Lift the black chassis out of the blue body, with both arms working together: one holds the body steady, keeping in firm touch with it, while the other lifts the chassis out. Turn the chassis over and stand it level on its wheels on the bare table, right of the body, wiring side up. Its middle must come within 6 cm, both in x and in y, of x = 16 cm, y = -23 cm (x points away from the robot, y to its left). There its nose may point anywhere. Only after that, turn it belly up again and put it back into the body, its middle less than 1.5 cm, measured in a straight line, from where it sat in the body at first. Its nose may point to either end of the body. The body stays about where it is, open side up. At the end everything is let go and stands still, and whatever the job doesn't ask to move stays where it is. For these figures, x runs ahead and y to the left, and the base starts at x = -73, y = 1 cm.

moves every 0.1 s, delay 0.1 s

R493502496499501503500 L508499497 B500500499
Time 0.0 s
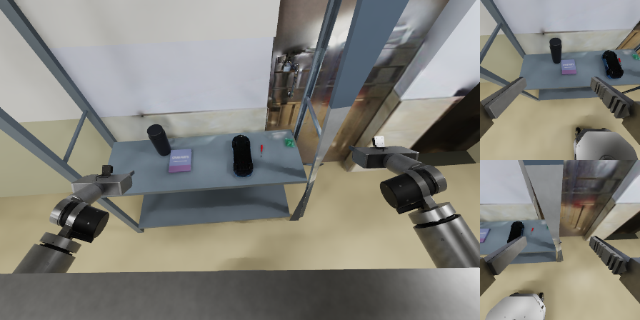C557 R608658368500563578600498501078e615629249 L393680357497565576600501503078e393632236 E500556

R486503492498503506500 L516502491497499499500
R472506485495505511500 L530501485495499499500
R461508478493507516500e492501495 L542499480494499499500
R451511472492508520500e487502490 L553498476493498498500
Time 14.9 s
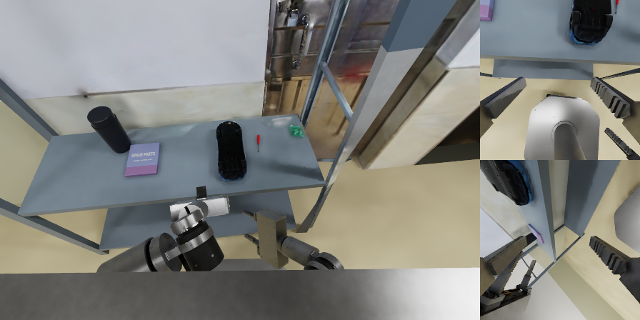C556 R502683313439559553508571430078e579625218 L472672327499586551599494512078e423627255 E500556

B520497498
B520497498
B520497498
B520496499
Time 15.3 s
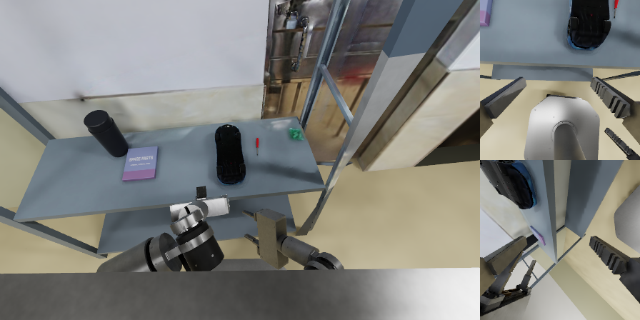C556 R502684311438559552509571430078e579626218 L472673326499586551599494513078e423628252 E500556

B520496499
B520496498
B520496498
B520496498
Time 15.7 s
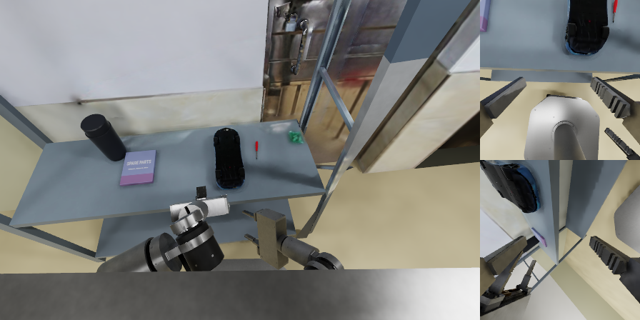C557 R505686310438559552509571430078e582627217 L475674325499586551599494513078e426630252 E500556

B521496498
B521496498
B521496499
B520496499
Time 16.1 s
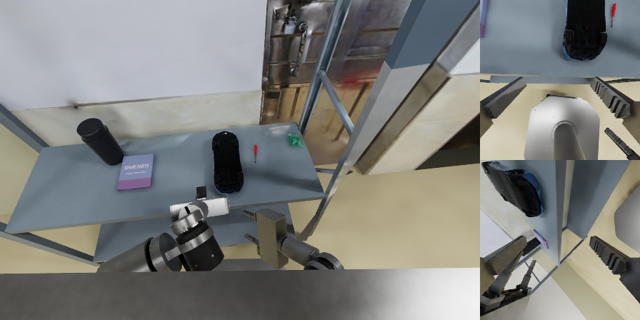C557 R503682306438559551510571430078e581624213 L473671320498586551599494514078e425626247 E500556

B520496498
B520497498
B520497498
B520497498
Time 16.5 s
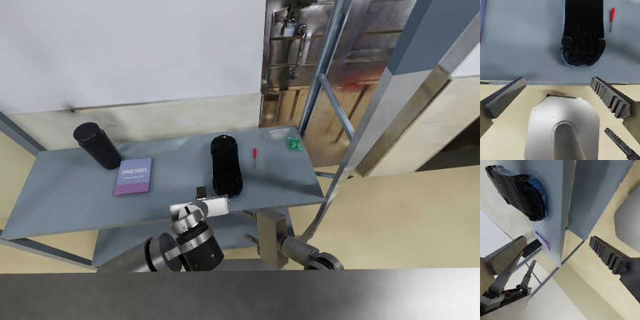C556 R502683311438559552509571430078e580625218 L472672326498586551599494513078e424628252 E500556

B520496498
B520496499
B520496499
B520496498
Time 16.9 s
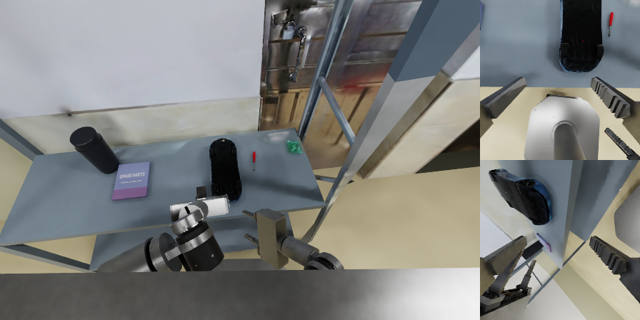C557 R504685310438559551510571430078e583627218 L474674324498586551599494514078e427629250 E500556

B521496498
B521496498
B521496498
B520496498
